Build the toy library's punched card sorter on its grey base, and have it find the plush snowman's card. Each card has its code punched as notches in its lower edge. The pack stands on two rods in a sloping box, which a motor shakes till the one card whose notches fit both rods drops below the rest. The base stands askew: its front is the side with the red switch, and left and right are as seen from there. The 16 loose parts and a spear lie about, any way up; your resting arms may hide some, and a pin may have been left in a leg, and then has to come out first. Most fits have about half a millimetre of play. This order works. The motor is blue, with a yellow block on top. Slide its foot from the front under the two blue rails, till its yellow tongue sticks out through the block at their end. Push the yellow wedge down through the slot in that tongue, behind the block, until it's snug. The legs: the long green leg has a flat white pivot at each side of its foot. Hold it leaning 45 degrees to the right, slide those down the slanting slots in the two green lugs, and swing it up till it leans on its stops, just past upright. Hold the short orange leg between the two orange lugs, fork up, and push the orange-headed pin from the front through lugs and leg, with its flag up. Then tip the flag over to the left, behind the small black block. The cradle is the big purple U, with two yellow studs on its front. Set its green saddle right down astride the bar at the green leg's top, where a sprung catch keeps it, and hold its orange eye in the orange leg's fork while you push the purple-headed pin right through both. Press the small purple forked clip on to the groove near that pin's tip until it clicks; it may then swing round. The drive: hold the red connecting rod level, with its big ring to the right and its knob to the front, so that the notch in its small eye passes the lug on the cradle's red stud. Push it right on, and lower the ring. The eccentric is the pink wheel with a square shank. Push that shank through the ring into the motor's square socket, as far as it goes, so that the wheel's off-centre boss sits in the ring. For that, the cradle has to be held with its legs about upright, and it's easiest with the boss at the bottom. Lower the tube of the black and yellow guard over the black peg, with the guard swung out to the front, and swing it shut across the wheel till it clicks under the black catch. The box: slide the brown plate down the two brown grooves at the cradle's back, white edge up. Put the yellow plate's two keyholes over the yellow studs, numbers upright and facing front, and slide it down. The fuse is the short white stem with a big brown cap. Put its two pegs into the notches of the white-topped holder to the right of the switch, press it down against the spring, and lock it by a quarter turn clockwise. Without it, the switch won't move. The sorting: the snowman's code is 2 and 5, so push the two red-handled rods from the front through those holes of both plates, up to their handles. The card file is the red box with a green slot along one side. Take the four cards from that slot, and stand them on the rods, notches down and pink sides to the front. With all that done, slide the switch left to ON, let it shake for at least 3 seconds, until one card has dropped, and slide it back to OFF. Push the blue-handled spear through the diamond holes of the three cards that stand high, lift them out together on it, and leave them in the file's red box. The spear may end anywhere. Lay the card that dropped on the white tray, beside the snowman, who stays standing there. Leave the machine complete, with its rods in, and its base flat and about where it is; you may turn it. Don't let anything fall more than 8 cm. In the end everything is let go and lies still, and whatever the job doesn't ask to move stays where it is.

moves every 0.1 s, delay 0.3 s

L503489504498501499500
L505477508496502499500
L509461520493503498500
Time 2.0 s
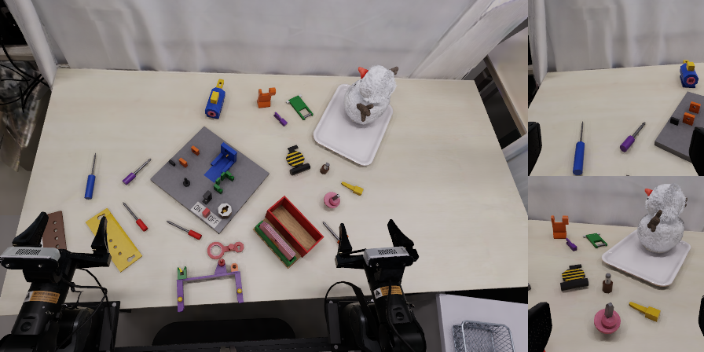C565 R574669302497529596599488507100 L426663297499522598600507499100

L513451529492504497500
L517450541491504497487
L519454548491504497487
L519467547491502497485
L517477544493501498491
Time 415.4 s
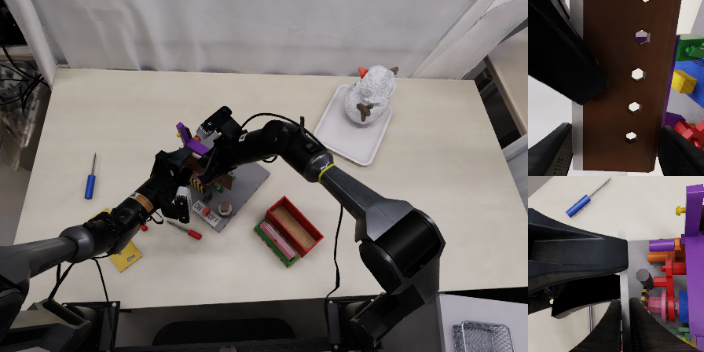C565 R482667332436575513550528582005 L476671335550527582497595470057

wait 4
L500500500500500500519
L500500500500500499519
L500500500500500499515
R499498501
R499498501 L500502499
R499498501 L500502499
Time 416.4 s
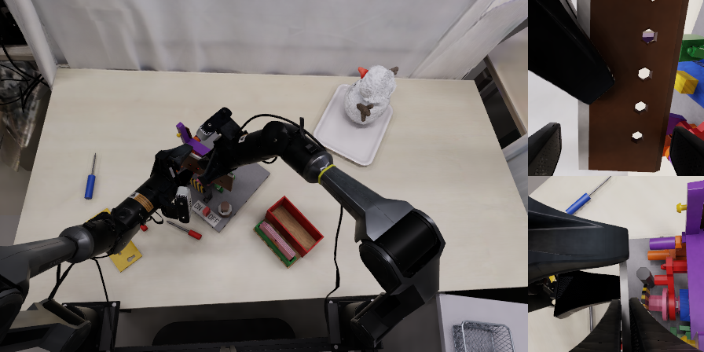C565 R482668332436576513550528582005 L476671335551526582499596471074

R500498501 L500502499
R500498501 L500502499
R500498501 L500502499
R500498501 L500502499
R500498501 L500502499
L500502499
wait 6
L494497491
L487493481
L485485476499497495500
L486479476498494491500
R499490506503500498496 L491476486497490485500
R498480511506499497496 L497476494495488481500
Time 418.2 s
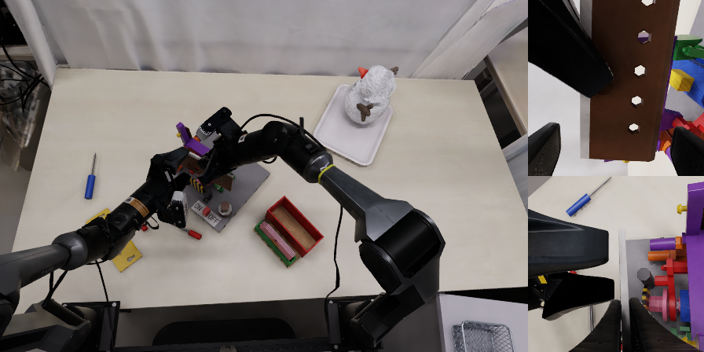C565 R482668332436575513550528582005 L474669330551525582499596471074

R500471518509500495496 L500480498494489481500
R502469519510500493496 L501484498493490483500
R503471520510501492496 L502485498494492484500
R503482528509504490496 L503486496493492484500
R502493535509507489496 L503487495491492483500
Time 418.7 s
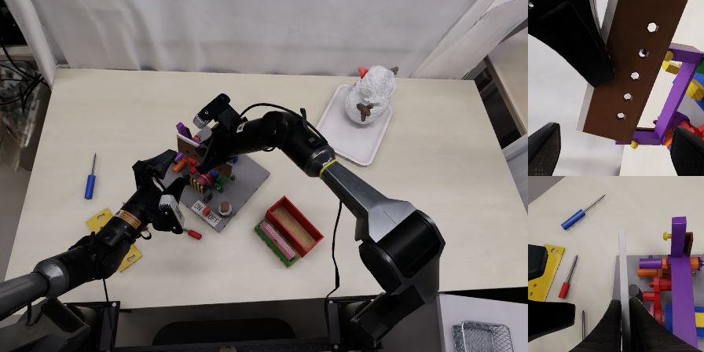C565 R481657338437575522550518584005 L472661326544519588524592468074

R502501533507507489496 L503489495492494485500
R499519526502506491496 L503492494491495486500
R497530519499504492496 L505494493492496487500
R495534515497503494496 L505495492492496487500
R496530511498502495496 L504495494493497490500
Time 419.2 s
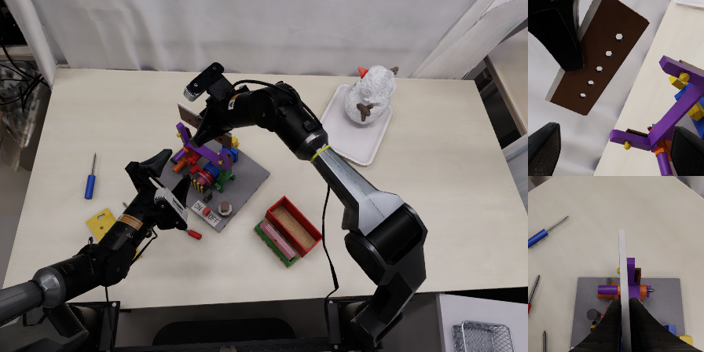C565 R481652352448578536558501581005 L473657324539520590547580462074

R497524509499501496496 L504495494493497490500
R497519507500501496496 L505495494494498491500
R496515507 L506496493494498492500
R496514506500501498496 L505497494495499493500
R497512505 L505496494495499493500
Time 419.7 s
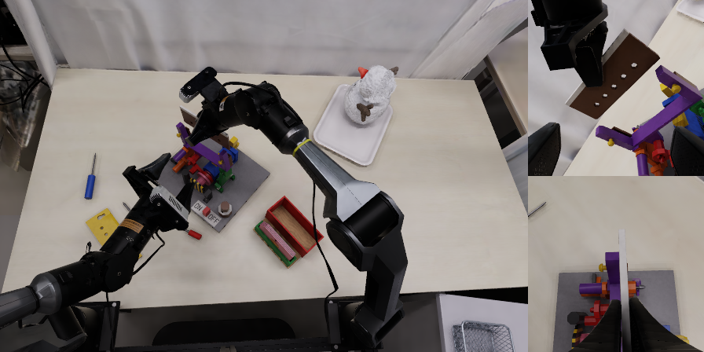C565 R480662355454582534560501580005 L474657321536523590558570459074

R498511504 L504495495496500494500
R498508504 L505496494495500493500
R499506503 L507497493494500493500
R499506502 L507498492494500493500
R499505502 L506497494496500494500
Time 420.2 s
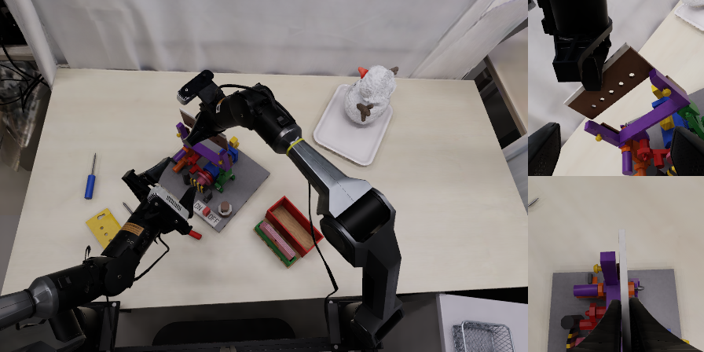C565 R479665356455582534561501579005 L475657319536526590564563456074

R499504502 L505496496498500496500
R499504502 L504495498499501497500
R499503501 L503495499
L503494500
L503495500
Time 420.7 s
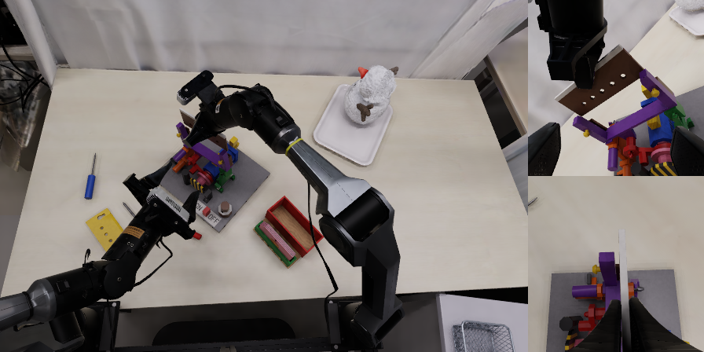C565 R479666356455583534561501579005 L476658317536529589567558454074

L503496499
L502498499
hold
hold
hold
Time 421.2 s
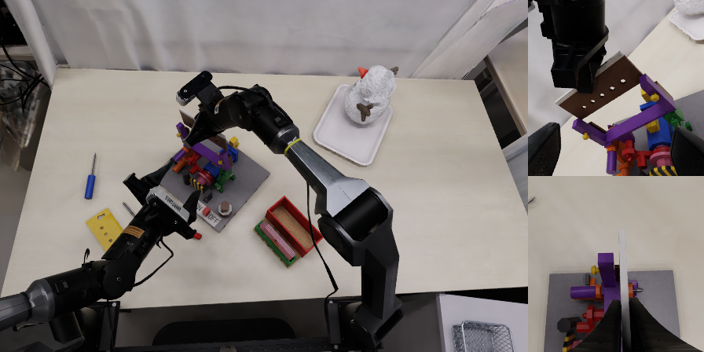C565 R479666357455582535561500579005 L476657317537528588568557453074

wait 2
R500503498
R499506497
R499508496499500499496
R500509495
R501506496
R501504497
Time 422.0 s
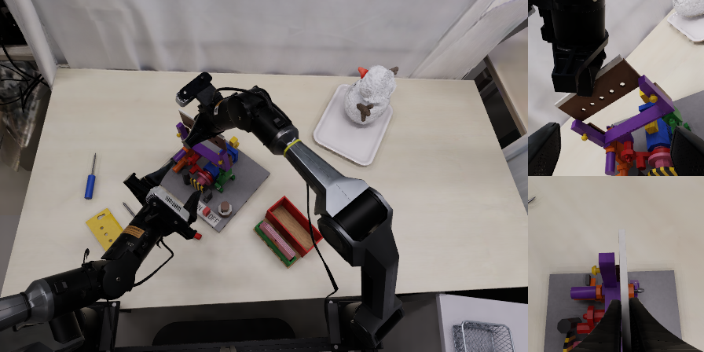C565 R478668356455582535561500579005 L477657317538528588568556453074

R501501499
hold
hold
hold
hold
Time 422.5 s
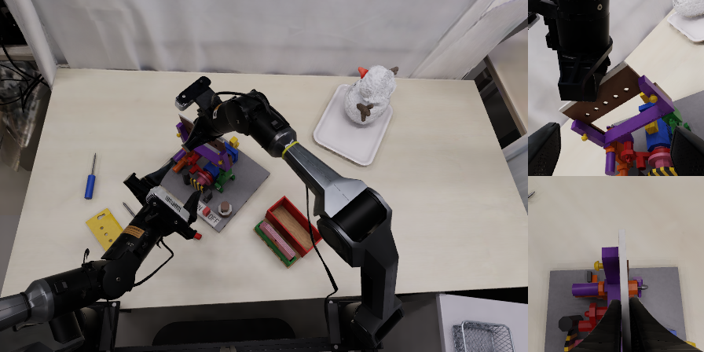C565 R478669355456583534561500579005 L477656317538528588568556453074

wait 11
R502500500500501499496
R504499501
R504499501
R503500500
R502501500
R502502500
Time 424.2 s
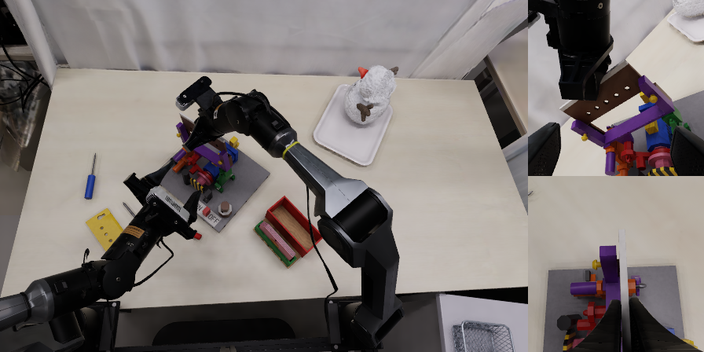C565 R479669355456583535561499579005 L477656317538528588568556453074

R501502500
R501502499
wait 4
R501502500
R500504499
R500505499
R500505500
R500505501
R499505501
R499507500
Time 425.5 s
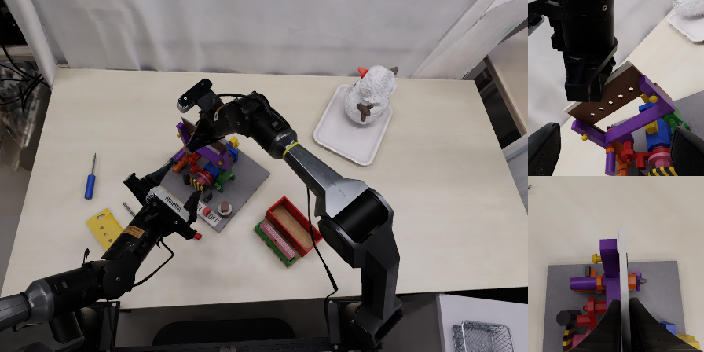C565 R480671355458584533562500579005 L477656317538528588568556453074

R499508500
R500509500
R500511499
R501512499
R501512499
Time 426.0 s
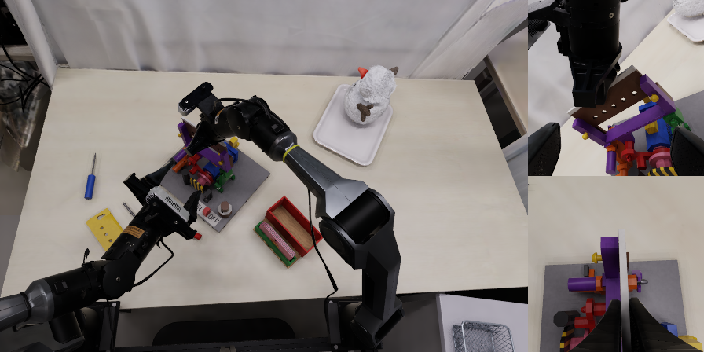C565 R480673355457583535562499579005 L477656317538528588568556453074

R501512500
R501512500
R501509500
R501510500
R501510500
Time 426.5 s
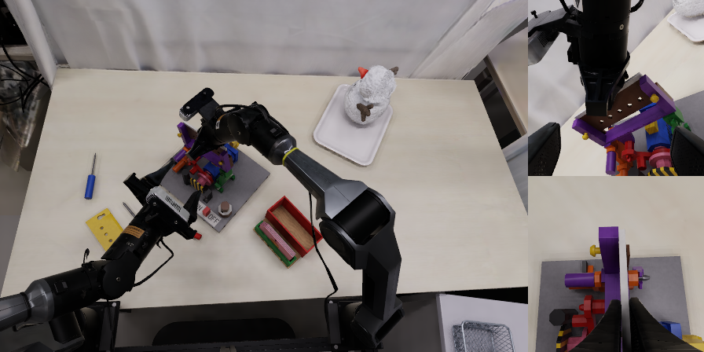C565 R480677354457583535562499579005 L477656317538528588568556453074

R500508500
R500505501
R500504501
R500503501
R500503501
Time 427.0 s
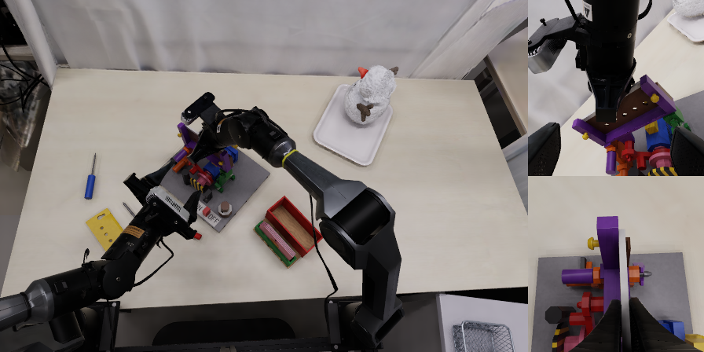C565 R481679354457583535562499579005 L477656317538528588568556453074

R500503501
R500503501
R500503501
R500502501
R500502501
hold
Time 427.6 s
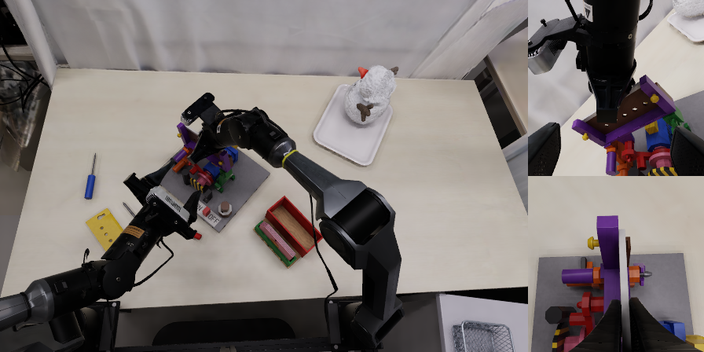C565 R480679354457583535561499579005 L477656317538528588568556453074

hold
R500501500499500501514
R500500500499500501513
R500500500500500500509
hold
hold
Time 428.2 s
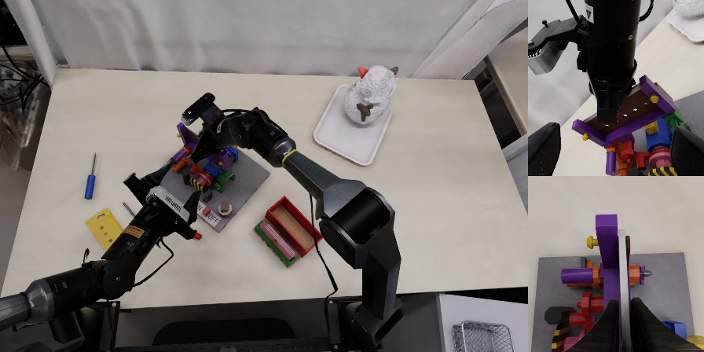C565 R481680354456583534561500579016 L477656317538528588568556453074

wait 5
R505491496 L501502501498500498500
R510482492500500499500 L502505502495500495500
R516471487 L504509503492500492500
R520463484501501500500 L505513503489500491500
R519468486 L505514502489500493500
R522469487502503501500 L504516502488500493500
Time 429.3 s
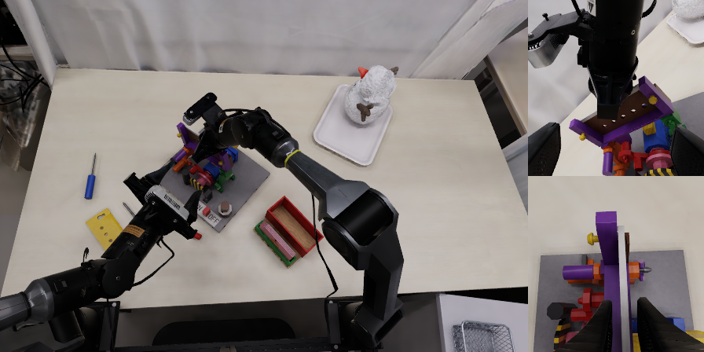C565 R483674351457583534561500579016 L477657318539530587572550451074

R525470486503504501500 L503518502487499493500
R527468484503504502500 L502519502486499492500
R529467482504504502500 L502520501486498492500
R530468481504505503500 L500521500485498492500
R530470480504505503500 L500521500485497493500
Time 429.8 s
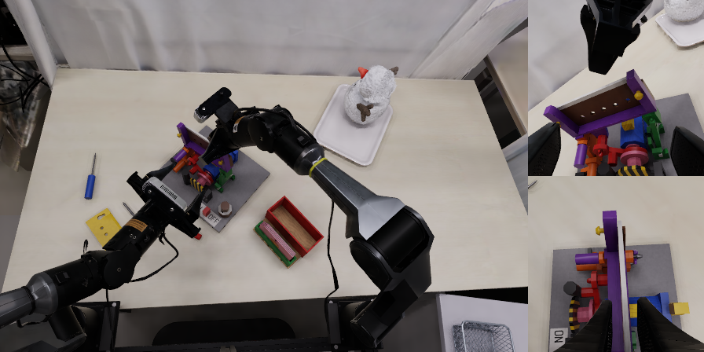C565 R491661345456581539564498577016 L478663318542538582577532445074

R530472479504505503500 L498521500485497494505
R531473479504505503500 L497521500485496494505
R531474478504505503500 L496521500485496494500
R532477477505505503500 L495521499484495495500
R532480475505505503500 L494521498484494495500
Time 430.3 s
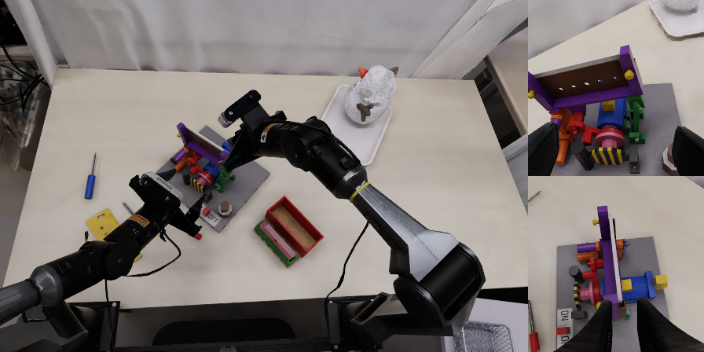C565 R503649336455577546569497572016 L477670318543549576583512445079

R532482475504505504500 L493521498485494496500
R532484474505506504500 L492521498484493496500
R533486473505506504500 L491521498484493496500
R533488473505506504500 L491521497485493497500
R533491473506506505500 L490521496485493497500
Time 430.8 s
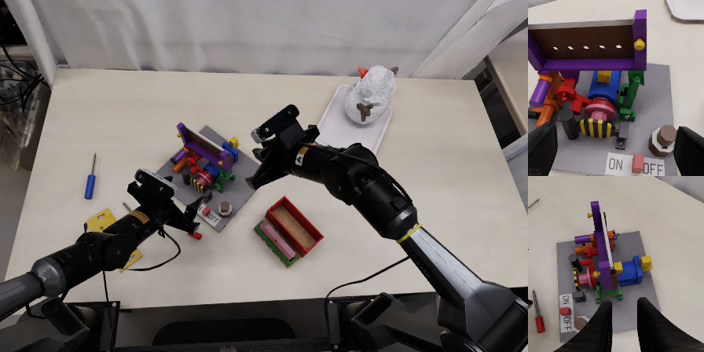C565 R516641325454571553574497568016 L475676318541561568587495452079

R533494472506506505500 L489521496485492497500
R532496472506506505500 L488520496485492497500
R532499472506506504500 L487520495485491498505
R532502472506506505500 L486520494485491498505
R529504475505506504500 L487519494485491498500
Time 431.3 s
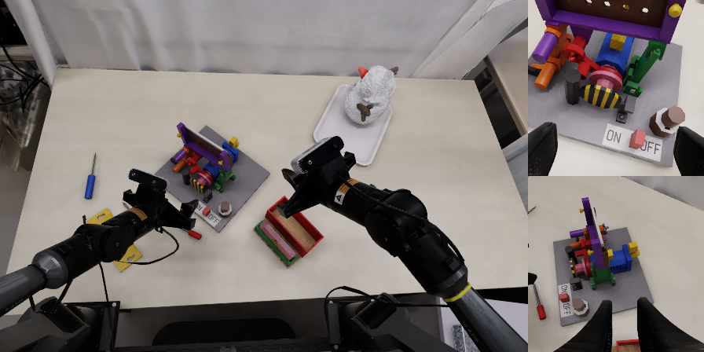C565 R528639314454565561578497562016 L471683316537570561591483463079

R526507477505505504500 L484520492483488498500
R525509478505505504500 L481522491482486498500
R517507486504504503500 L478523489481484499500
R508503494502502502500 L477523488480484500500
R503499499 L475522486480483500500
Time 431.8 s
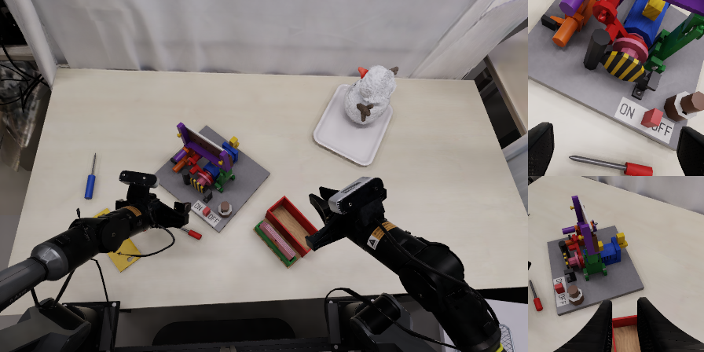C565 R541641303455557569583499556016 L464690313531582549595474484084

L475521485481483501500
L474519484482483502500
L474518484482483502500
L473517483482482503500
L473516482482482503500
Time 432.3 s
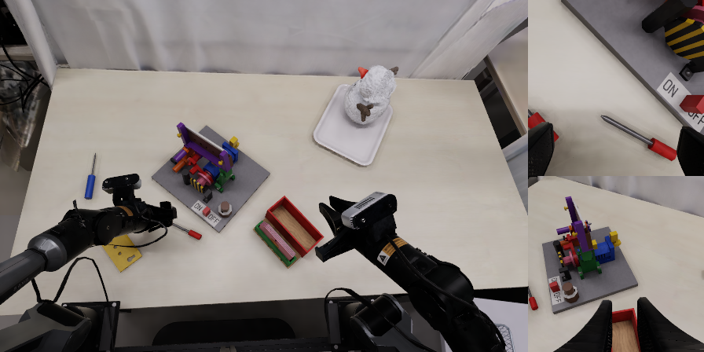C565 R543641302456555570584498554016 L454697308520592534595473514084

L473515481483481504500
L473513480483481505500
L474511481484482505500
L476510482486484505500
L481508484488487504500
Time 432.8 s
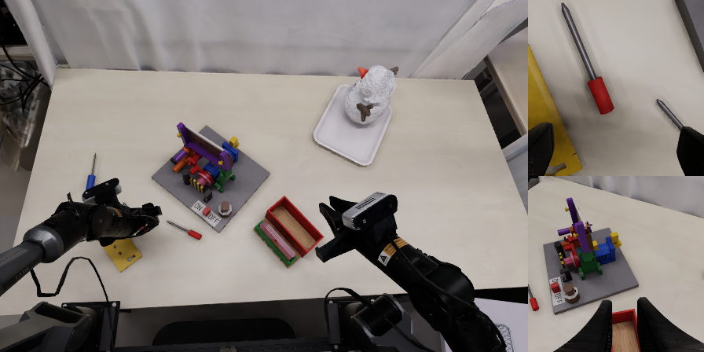C565 R543641302455555571584499554016 L445701303511598519589482541084

L485507486490489504500
L487505488492491503500
L489505489493492503500
L490504490493494502500
L493504491494496502500
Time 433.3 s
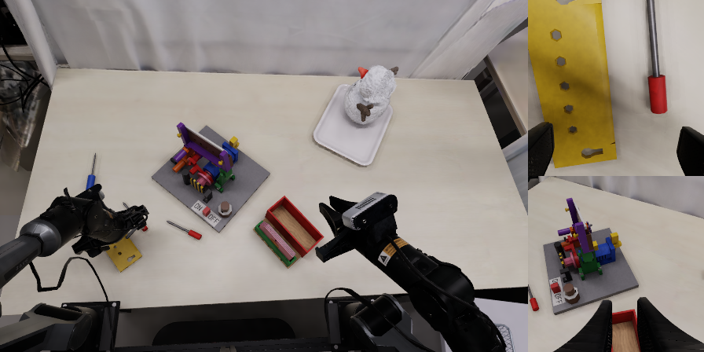C565 R543641302455555571584499554016 L437703298503600507580494560084

L493504491494496502500
L493504491494495502500
L492504491494495502500
L495503493495496501500
L497503494496498501500
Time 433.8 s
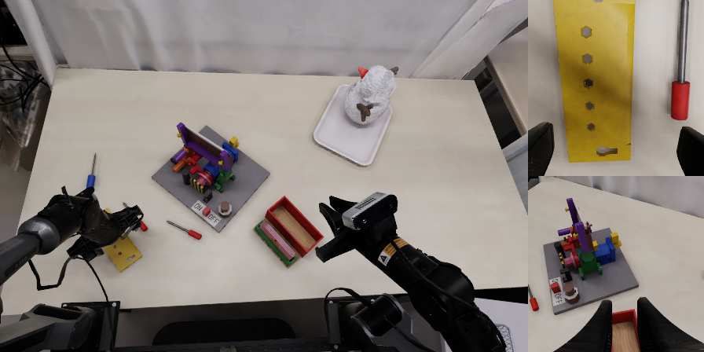C565 R543641302455555571584499554016 L434704296500600502576499565084

L498503495
L499503495
L499503495
L499503495
L499502496
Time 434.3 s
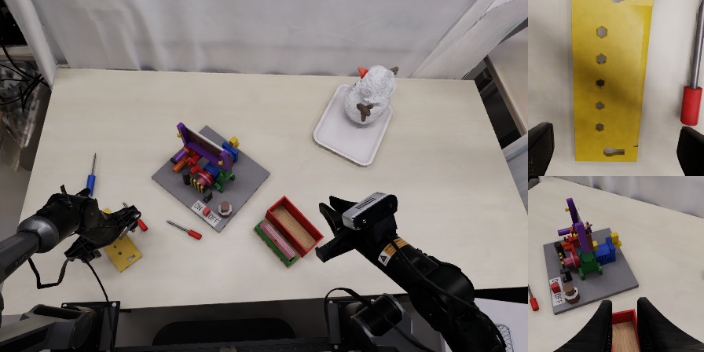C565 R543641302455555571584499554016 L433704295499600501574500567084

L500501497
hold
hold
hold
hold
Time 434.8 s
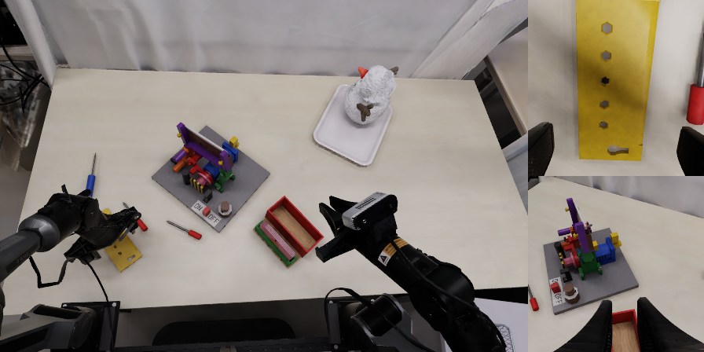C565 R543641302455555571584499554016 L433704294499600498574502567084

L501509499
L501517499500501500500
L501519498
L501517501
L502514501
L502512501
L502510500
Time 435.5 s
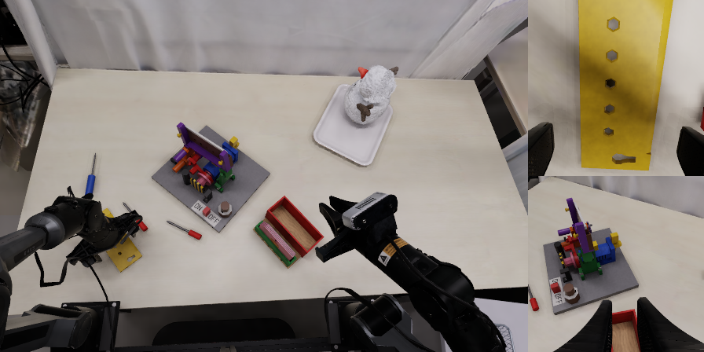C565 R543641302455555571584499554016 L433709293499600496574503567084

L501509500
L501509500
L502510500
L502509500
L502506500
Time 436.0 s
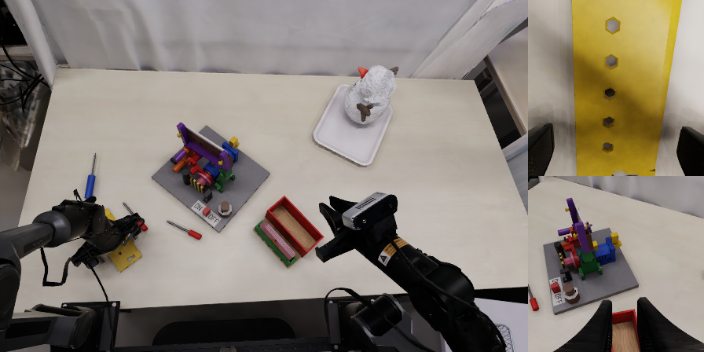C565 R543641302455555571584499554016 L433714293498600497574503567084

L502503500
L502501500
hold
hold
hold
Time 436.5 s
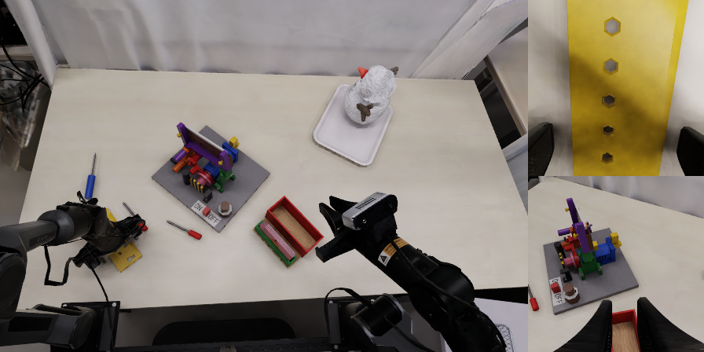C565 R543641302455555571584499554016 L433715293498600497574503567084

hold
L501501500501500499460
L501501500501500499460
L500500500500500500460
L500500500500500500460
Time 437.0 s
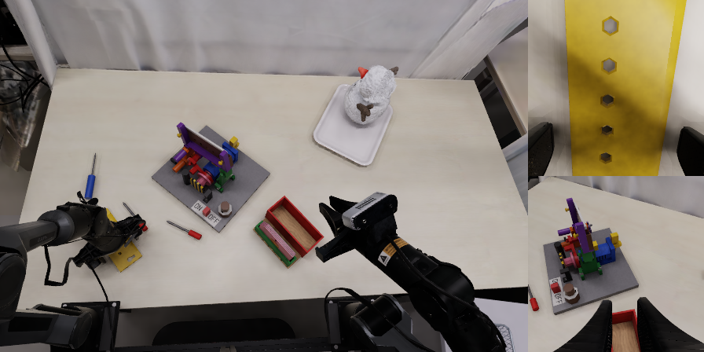C565 R543641302455555571584499554016 L433715293498600497574503567065

L500500500500500500460
L500500499499500500460
R499499503502499498500
R499499505504498496500
R499498510508496492500
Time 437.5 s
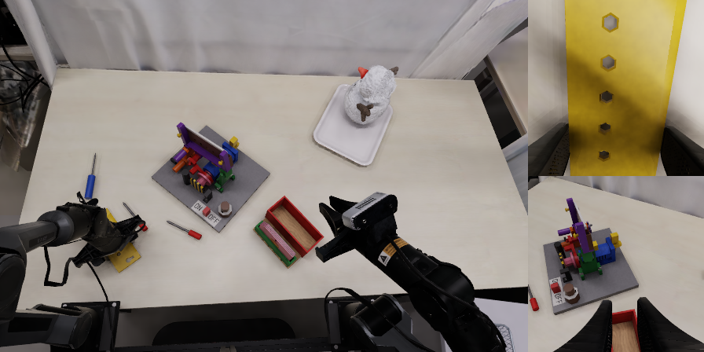C565 R543640302455554571584498554016 L433715293498600497574503567061

R499498514511494488500
R497497518514492484500
R497496520516492482500
R496496520517491481500
R494496519518491481500
R492496518517490481500 L499487500
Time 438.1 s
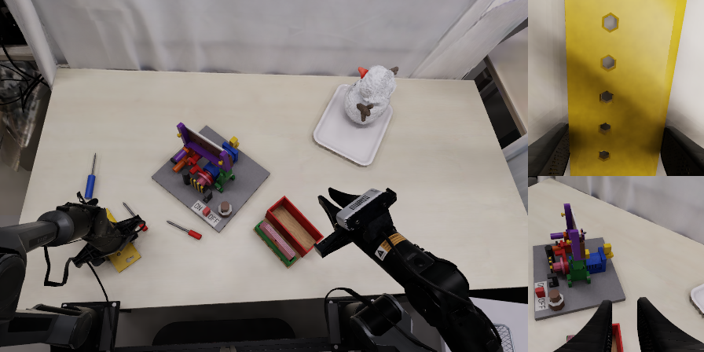C565 R542638308457548577578476558016 L433715293498600497574503567061

R491496516517490481500 L498474500
R490497515517489481500 L506470503501507498490
R489498513517489481500 L515472507503514496490
R488500512516489480500 L521480511505520494490
R487500511516489481500 L523485513506522493490
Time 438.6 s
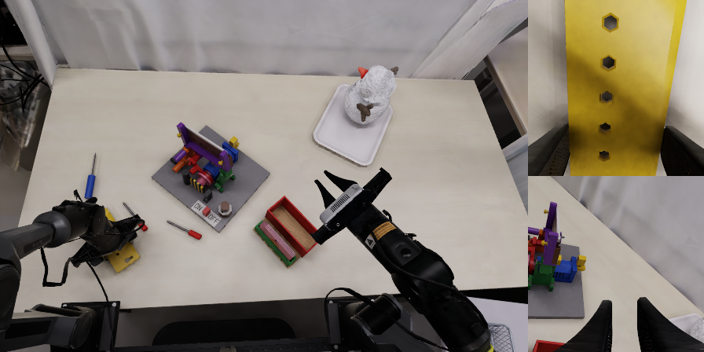C565 R540636314458539582563448558016 L433710293499600496576504565061

R485502509515489481500 L524488513507523493490
R484503507515488481500 L525488513507523493490
R483504504515487481505 L525488513508523493490
R482505503515487481505 L526487513509523493490
R480507501514486481500 L526487513509523493490
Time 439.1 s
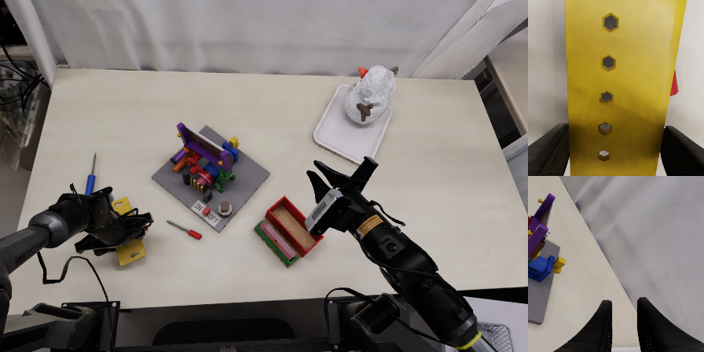C565 R535636318454531584536421549017 L443705297508600500593492536061

R479508500514486482500 L526486513510523493490
R479510497513485482500 L526485513510523493490
R478511495513484482500 L526485513511523493490
R477513493512483483500 L527484513511523493490
R477515492512483483500 L527483512512523493490
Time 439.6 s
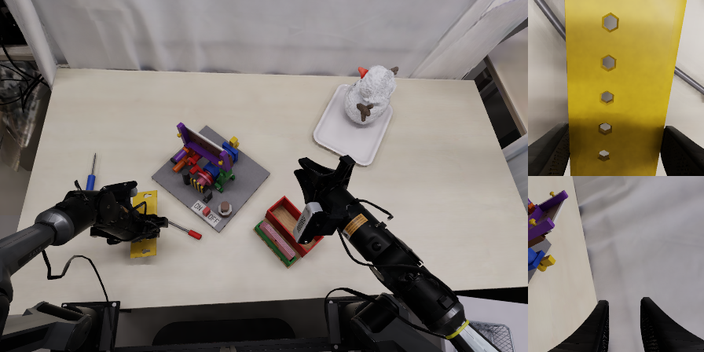C565 R529638318447526581510407536021 L452702299517598503598482506061

R476518491511482483500 L527483512513522493490
R476519489511481483500 L527483511513522493490
R476522488510481483500 L527481512514522493490
R476524486509481483500 L527480512514521493490
R477528486508481484505 L528480511514521494490
